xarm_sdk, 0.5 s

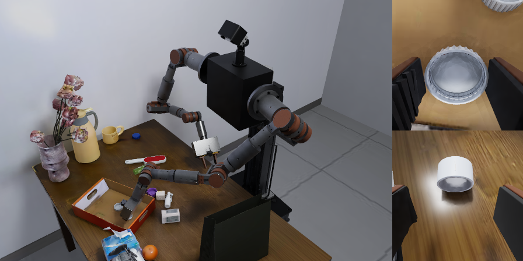R 223 0 74, 14 69 -71, 98 -20 0, 56. L 740 58 37, 25 -32 -92, -81 -59 -1, 43. Base. Head 0 50. Camera 1070 1199 1307, -44 -70 -56, -85 53 0
right.set_servo_cartesian([222.7, -0.5, 73.5, -179.6, -44.7, 78.2])
right.set_gripper_position(660)
left.set_servo_cartesian([740.2, 57.7, 37.1, -179.4, -23.7, -53.9])
left.set_gripper_position(509)
base.move(0.0, 0.0, 0.0)
head.move(0.0, 49.9)

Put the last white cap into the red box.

right.set_servo_cartesian([222.6, -0.6, 73.5, -179.7, -44.7, 78.3])
right.set_gripper_position(656)
left.set_servo_cartesian([739.4, 56.9, 33.6, -179.5, -23.8, -53.9])
left.set_gripper_position(663)
base.move(-0.1, 0.0, 0.0)
